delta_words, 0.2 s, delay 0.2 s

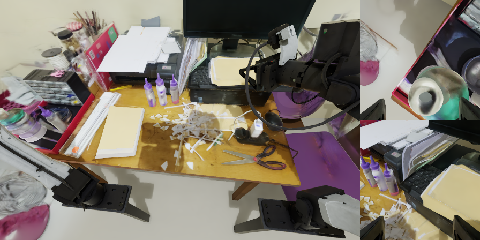R 189 279 387, -52 36 77, 83 1 56, 63. L -695 357 367, -20 91 36, 87 0 49, 65. Camera 562, -4 80 60, 100 5 0

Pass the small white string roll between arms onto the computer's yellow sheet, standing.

R right 0 tipaway 0 open 1 L right 11 down 48 near 6 tipnear 1 tipright 2 open 1
